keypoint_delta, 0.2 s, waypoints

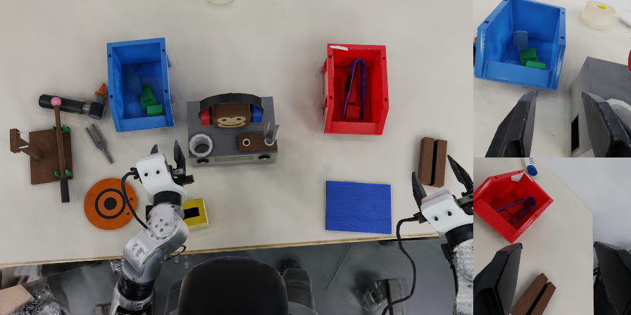R 325 740 176, -18 26 95, 73 -61 31, 56. L -131 819 240, -10 34 94, 97 -17 16, 36. Camera 922, 0 97 26, 100 0 0

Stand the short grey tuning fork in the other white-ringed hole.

R499499500505499501498504498 L458503521459541487456535460
